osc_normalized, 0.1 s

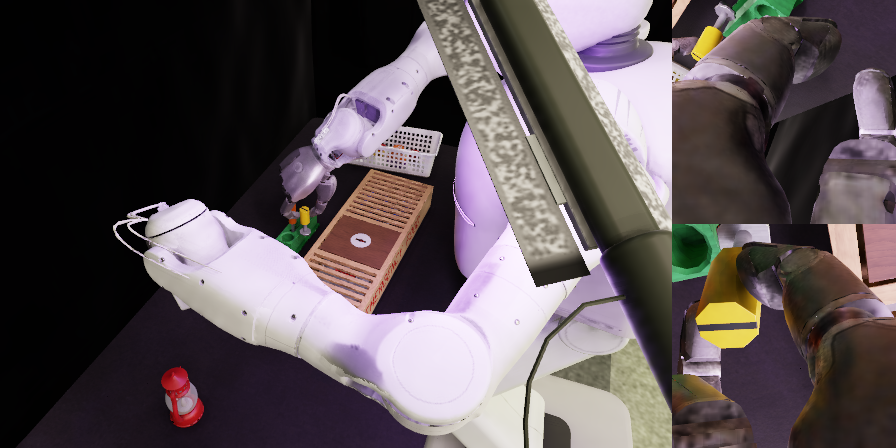R 474 30 112, 12 -21 -97, -88 -48 0, 18, tips -45 -81 197, -44 -107 197, -26 -77 96, -5 -81 91, 14 -87 80. L 498 306 219, -6 -34 -94, 99 -17 0, 15, tips -40 83 193, -39 105 192, -22 72 103, -2 75 100, 16 82 88. Camera 82 756 804, 30 -69 -66, -91 -40 1

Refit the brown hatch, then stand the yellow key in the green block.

[0.103, 0.017, -0.022, 0.000, 0.000, 0.000, 1.00, 0.000, 0.000, 0.000, 0.000, 0.000, 0.000, 0.000, 0.000, 0.000, 0.000, 0.000, 0.000, 0.000, 0.000, 0.000, 0.000, 0.000, 0.000, 0.000, 0.000, 0.000, 0.64, 0.000, 0.000, 0.000, 0.000, 0.000, 0.000, 0.000, 0.000, 0.000, 0.000, 0.000, 0.000, 0.000, 0.000, 0.000]
